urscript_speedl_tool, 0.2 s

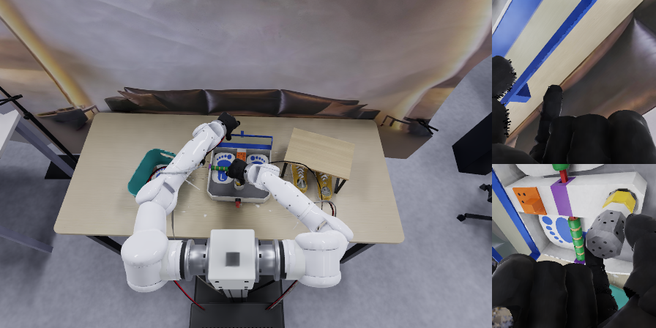R -23 1160 584, -1 100 0, 58 0 -82, 27, tips -43 -127 196, -22 -158 195, -42 -128 96, -29 -131 86, -8 -124 84. L -69 1109 800, 15 99 3, 26 -7 96, 39, tips -23 127 202, -14 172 189, -28 134 93, -16 135 89, 2 128 78. Camera 1279, 1 87 49, 100 -1 0

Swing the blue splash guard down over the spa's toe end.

speedl(in_tool([-0.005, 0.004, 0.005, 0.00, 0.00, 0.00]), a=5) # right
rq_move(255) # right
set_thumb([0.000, 0.000, 0.000]) # right
set_index([0.000, 0.000, 0.000]) # right
set_middle([0.000, 0.000, 0.000]) # right
set_ring([0.000, 0.000, 0.000]) # right
set_little([0.000, 0.000, 0.000]) # right
speedl(in_tool([0.000, 0.000, 0.000, 0.00, 0.00, 0.00]), a=5) # left
rq_move(145) # left
set_thumb([0.000, 0.000, 0.000]) # left
set_index([0.000, 0.000, 0.000]) # left
set_middle([0.000, 0.000, 0.000]) # left
set_ring([0.000, 0.000, 0.000]) # left
set_little([0.000, 0.000, 0.000]) # left
